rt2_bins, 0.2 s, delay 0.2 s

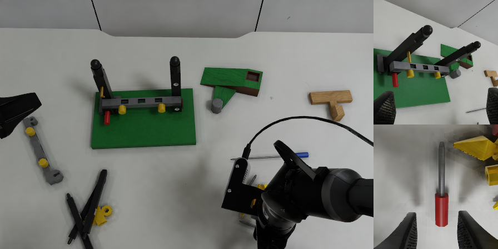R 142 -167 33, -4 -8 -100, 93 -37 -1, 30. L 275 238 250, 71 -55 -44, -15 -73 67, 69. Camera 11 -14 700, 47 0 -89, 1 -100 0

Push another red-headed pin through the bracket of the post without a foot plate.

0 128 127 123 128 128 128 176 128 128 128 128 128 128 78
